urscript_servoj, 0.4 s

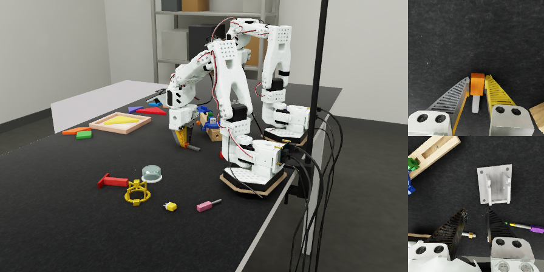R joints 34 -2 0 91 -45, 157 -238 113, 2 0 -100, 11 -99 0, 15. L joints 23 24 7 61 -62, 191 0 13, 0 1 -100, -7 -100 -1, 13. Camera -224 738 340, 42 -84 -35, -89 -45 0
servoj([0.5989, -0.0349, -0.0050, 1.5951, -0.7930]) # right
rq_move(220) # right
servoj([0.3937, 0.4135, 0.1170, 1.0565, -1.0892]) # left
rq_move(224) # left

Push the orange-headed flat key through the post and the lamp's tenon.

rq_move(222) # right
servoj([0.3983, 0.4258, 0.1131, 1.0432, -1.0925]) # left
rq_move(255) # left
